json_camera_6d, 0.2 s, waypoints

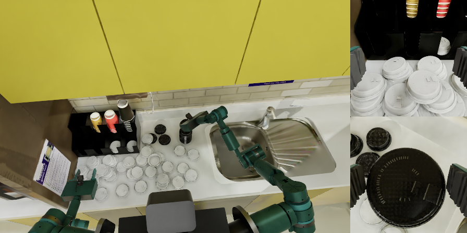R 71 39 1308, -35 10 93, 79 -50 35, 74. L -488 307 1176, -5 -57 82, 100 -6 2, 80. Camera 1300, -2 -57 -82
{"right": {"position": [0.071, 0.039, 1.308], "rotation": [-0.500, -0.860, -0.100, 0.791, -0.501, 0.352], "gripper": 0.074}, "left": {"position": [-0.488, 0.307, 1.176], "rotation": [-0.039, -0.818, -0.574, 0.998, -0.062, 0.021], "gripper": 0.080}}

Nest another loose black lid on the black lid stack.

{"right": {"position": [0.070, 0.046, 1.317], "rotation": [-0.505, -0.858, -0.100, 0.788, -0.505, 0.353], "gripper": 0.071}, "left": {"position": [-0.488, 0.307, 1.176], "rotation": [-0.039, -0.818, -0.574, 0.998, -0.061, 0.020], "gripper": 0.080}}
